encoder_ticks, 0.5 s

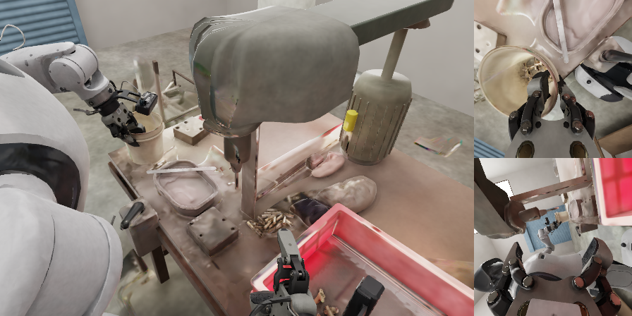R joints -139 -53 146 -120 54 16 71, 252 -331 245, 58 79 -19, -27 -3 -96, 121. L joints 73 -24 -71 -131 27 -10 -72, 336 226 138, 29 -29 -91, -81 -59 -7, 11. Camera 13 -484 687, 55 53 -64, 69 -72 0
467,1440,3712,687,2666,2228,2851,121,2874,1774,1244,560,2353,1929,1225,11

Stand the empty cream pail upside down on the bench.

388,1373,3648,632,2721,2264,2824,121,2622,1693,1360,545,2271,2028,1079,0
